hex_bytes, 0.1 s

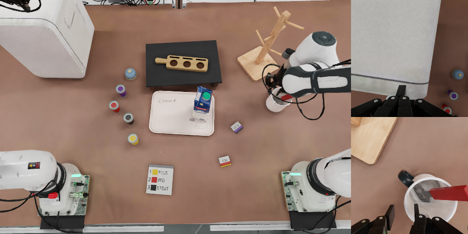R 429 925 471, -1 100 -1, 88 1 -47, 36. L -528 600 635, -2 99 13, 99 1 11, 1. Camera 1037, -1 94 35, 100 2 0

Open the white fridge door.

7997D276B80080080097F8087F380C7FF80E7FCFEE
